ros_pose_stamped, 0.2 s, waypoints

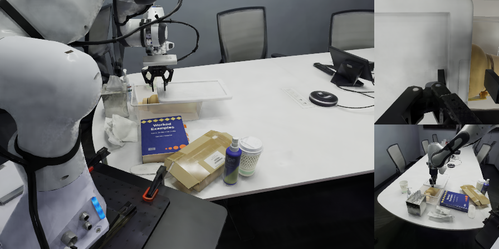R 693 163 142, -2 -2 -100, -53 85 0, 50. Camera -231 -366 674, 76 32 -57, 39 -92 0
pose: {position: {x: 0.6931, y: 0.1626, z: 0.1425}, orientation: {x: 0.277, y: -0.961, z: 0.005, w: 0.013}}
gripper: {position: 0.0498}

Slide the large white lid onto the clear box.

pose: {position: {x: 0.7024, y: 0.1655, z: 0.1337}, orientation: {x: 0.277, y: -0.961, z: 0.000, w: 0.003}}
gripper: {position: 0.0505}
